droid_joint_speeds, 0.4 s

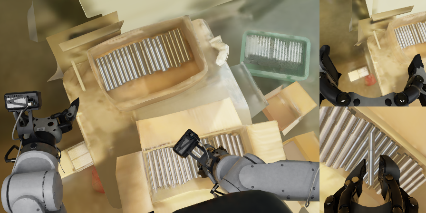R joints -61 -40 16 -125 -53 39 60, 244 -102 46, 31 21 -93, 58 -82 0, 22. L joints 89 -85 -93 -127 77 -7 -63, 457 233 245, 81 -15 -56, -16 -99 2, 121. Camera 227 28 1170, 16 -4 -99, -26 -97 0

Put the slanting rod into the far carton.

[-0.01, 0.00, 0.02, 0.03, 0.04, -0.03, -0.03, 1.00, 0.00, 0.00, 0.00, 0.00, 0.00, 0.00, 0.00, 0.00]
